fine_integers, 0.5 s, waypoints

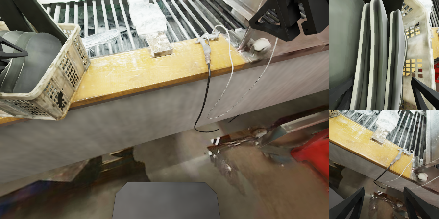R 491 -157 361, 71 25 -66, 58 -74 35, 62. L 601 497 159, 57 -45 -69, -2 -85 53, 88. Base. Camera 217 23 483, 52 -1 -85, 0 -100 1
49121,-15697,36136,25809,11145,12651,6236,60133,49701,15859,24784,1890,7774,8840,0,0,0

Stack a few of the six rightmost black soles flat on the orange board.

49144,-15686,36128,25816,11142,12647,6228,59814,47640,14571,24856,1681,7601,8732,0,0,0
